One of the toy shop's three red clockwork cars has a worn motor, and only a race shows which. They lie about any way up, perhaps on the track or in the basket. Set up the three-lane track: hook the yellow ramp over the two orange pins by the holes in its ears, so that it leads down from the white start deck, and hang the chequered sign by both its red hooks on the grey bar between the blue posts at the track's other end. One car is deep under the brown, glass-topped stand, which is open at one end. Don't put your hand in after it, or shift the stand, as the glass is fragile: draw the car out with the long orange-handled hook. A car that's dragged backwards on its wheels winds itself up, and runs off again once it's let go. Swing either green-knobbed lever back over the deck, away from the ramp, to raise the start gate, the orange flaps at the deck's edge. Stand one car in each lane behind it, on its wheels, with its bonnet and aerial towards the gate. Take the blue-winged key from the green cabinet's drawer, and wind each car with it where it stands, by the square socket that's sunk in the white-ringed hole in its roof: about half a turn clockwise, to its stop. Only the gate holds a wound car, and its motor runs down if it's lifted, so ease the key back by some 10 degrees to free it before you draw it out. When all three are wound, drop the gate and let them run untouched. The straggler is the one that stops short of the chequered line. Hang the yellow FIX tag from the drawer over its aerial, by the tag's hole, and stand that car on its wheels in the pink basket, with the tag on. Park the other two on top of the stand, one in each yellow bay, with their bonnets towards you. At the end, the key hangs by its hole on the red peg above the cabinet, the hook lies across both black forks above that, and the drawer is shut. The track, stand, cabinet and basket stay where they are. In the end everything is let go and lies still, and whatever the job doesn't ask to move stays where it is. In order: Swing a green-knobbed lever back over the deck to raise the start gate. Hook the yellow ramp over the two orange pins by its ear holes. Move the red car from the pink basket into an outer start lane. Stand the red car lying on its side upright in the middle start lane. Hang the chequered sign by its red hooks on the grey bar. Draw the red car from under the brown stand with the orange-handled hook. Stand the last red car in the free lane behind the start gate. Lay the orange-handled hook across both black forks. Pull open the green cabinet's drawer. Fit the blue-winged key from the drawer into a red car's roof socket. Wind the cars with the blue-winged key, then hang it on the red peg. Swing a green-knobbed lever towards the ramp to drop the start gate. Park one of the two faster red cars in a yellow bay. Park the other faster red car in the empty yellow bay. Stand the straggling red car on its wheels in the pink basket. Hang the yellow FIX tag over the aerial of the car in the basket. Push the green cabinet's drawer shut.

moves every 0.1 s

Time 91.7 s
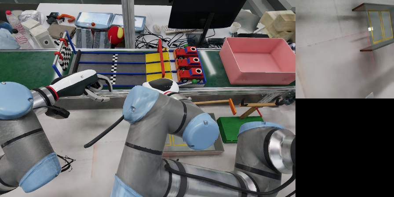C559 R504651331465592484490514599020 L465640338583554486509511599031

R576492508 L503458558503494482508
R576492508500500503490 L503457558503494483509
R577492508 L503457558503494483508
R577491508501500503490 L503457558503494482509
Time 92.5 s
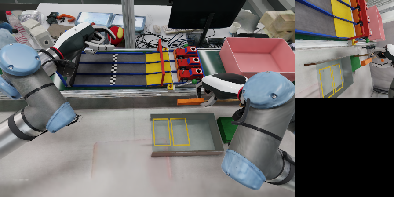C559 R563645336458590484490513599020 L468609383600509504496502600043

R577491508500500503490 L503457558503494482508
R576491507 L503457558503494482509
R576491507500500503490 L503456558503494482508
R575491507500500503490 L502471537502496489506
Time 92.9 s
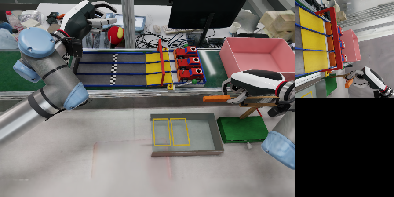C559 R591642339455588484489512599020 L469594403598487511489500599048

R577491507500501504490 L501486516501498495505
R577491507501501503490 L499498500500500500505
R577491507500501503490 L499499500500500500505
R572495506 L500499500500500500505
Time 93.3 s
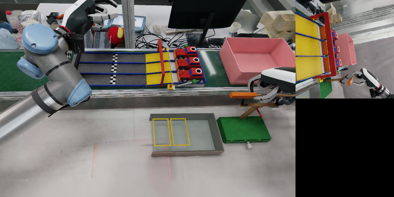C559 R615639341452586485489512599020 L469592405598484512488500599048

R568498506500500502490 L499499501500500500505
R545518504 L499499501500500500505
R527533503 L499500500500500500505
R507529500 L500500500500500500505
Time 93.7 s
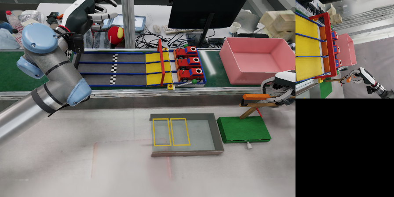C559 R633644343450585484489511599020 L469592405598484512488500599048

R504511500 L500500500500500500505
L500500500500500500505
L500500500500500500505
L500500500500500500505
R499502498500500501490 L500500500500500500505
R499504496500500502490 L500500500500500500505
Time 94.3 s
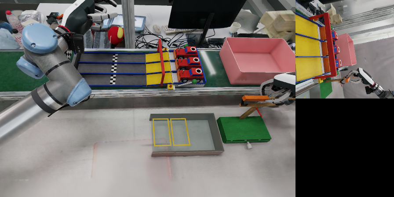C559 R634647342450585484489511599020 L469592405598484512488500599048

R498508497 L500500500500500500505
R499510499 L500500500500500500505
R500512500 L500500500500500500505
R501512500 L500500500500500500505
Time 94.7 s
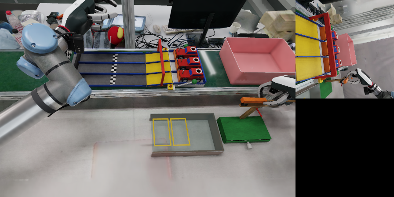C559 R633651342449585484489511599020 L469592405598484512488500599048

R501511500 L500500500500500500505
R500509500 L500500500500500500505
R501506500 L500500500500500500505
R501503500 L500500500500500500505
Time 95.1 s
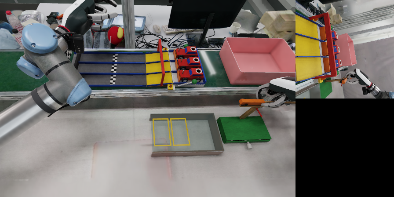C559 R633654342449585484489511599020 L469592405598484512488500599048

L500500500500500500505
L500500500500500500505
L500500500500500500505
L500500500500500500505
R500500500500500500526 L500500500500500500505
R500500500500500500526 L500500500500500500505
R500500500500500500519 L500500500500500500505
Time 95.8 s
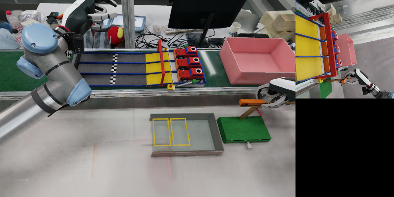C559 R633654342449585484489511599027 L469592405598484512488500599048

R500500500500500500506 L500500500500500500505
R500500500500500500505 L500500500500500500505
R500500500500500500505
R500500500500500500505
R500500500500500500505
R500500500500500500505
R500500500500500500505
R500500500500500500505
R500487500500500500505
R500473500500500500505
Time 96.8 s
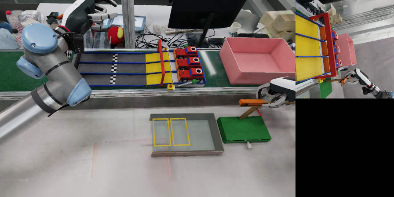C559 R634652342449585484489511599028 L469592405598484512488500599048

R500464494499507500505
R500467488498514499505
R501479478495527498505
R502490472493533497505
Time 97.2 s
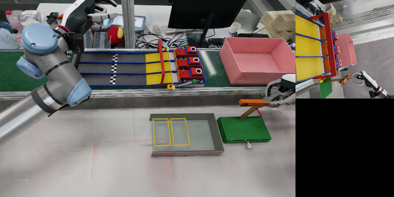C559 R634642338448585491505514599028 L469592405598484512488500599048

R502502468492538496505
R502507468493538496505
R501518469493538496506
R502526469493537497506
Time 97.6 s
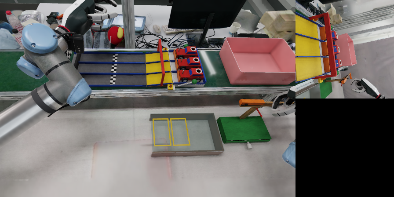C559 R635644326452587507553522582029 L469592405598484512488500599048

R502541470493535497507
R502549471493534497506
R502561472493534497507
R502566472493534497507
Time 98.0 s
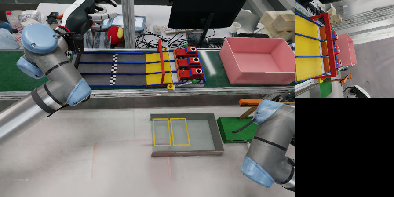C559 R637665314463591520586525544032 L469592405598484512488500599048

R502571472493533497508
R502570472493532497507
R501566479495524498506
R500561486497516499506
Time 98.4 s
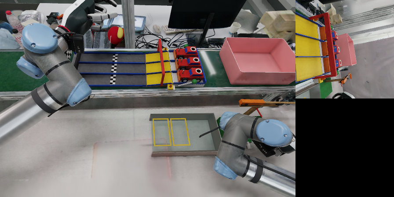C559 R638687305474593524597524510034 L469592405598484512488500599049

R499537495499506500505
R499515498499503500505
R499506499500500500505
R500513499500500500505
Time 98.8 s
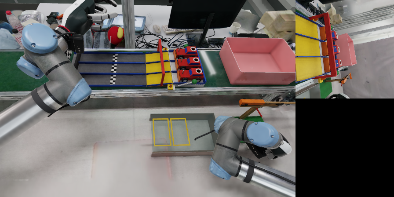C559 R637698304476594525597524504034 L469592405598484512488500599049

R500518500500500500505
R500518500500500500505
R499511500500500500505
R499505499500500500505
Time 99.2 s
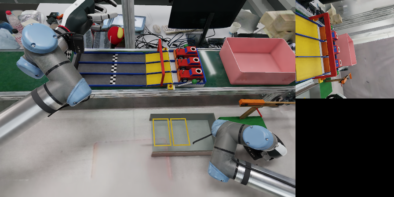C559 R638703304476594525597524504034 L469592405598484512488500599049

R499500500500500500505
R500500500500500500505
R500500500500500500460
R500500500500500500460
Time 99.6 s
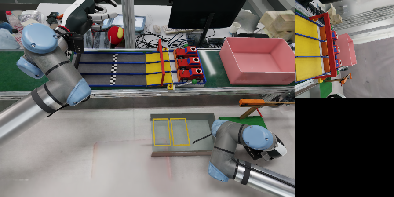C559 R637703304476594525597524504020 L469592405598484512488500599049

R500500500500500500487
R500500500500500500487
R500500500500500500487
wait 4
R500500493
R500500487
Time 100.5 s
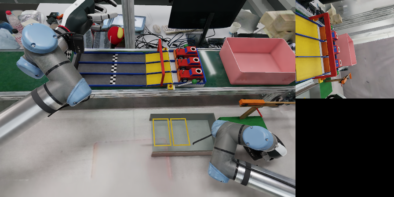C559 R638703303476594525597524504021 L469592405598484512488500599049

R501499477
R501499473
R501500470
R501500470
